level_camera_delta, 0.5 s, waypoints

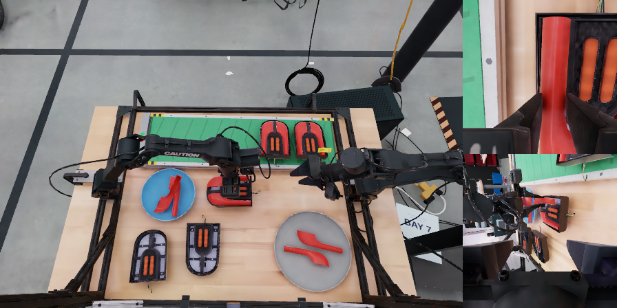R 207 831 293, -87 50 1, 50 87 -2, 79. L 4 951 337, 15 99 4, -1 5 -100, 18. Camera 1034, 0 91 41, 100 0 0

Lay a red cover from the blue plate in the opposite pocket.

R500500500500500500501 L500515500502498502495
